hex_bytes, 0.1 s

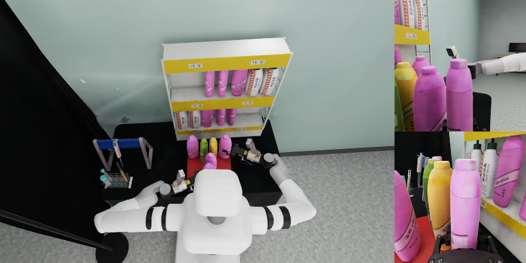R 151 1182 679, -91 8 41, 41 2 91, 44. L 25 1170 495, 91 6 41, 41 -3 -91, 44. Camera 1364, -2 83 56, 100 3 0

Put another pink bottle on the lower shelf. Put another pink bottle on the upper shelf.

8368B17AA7A37AC845AF4937841842785827795AD8
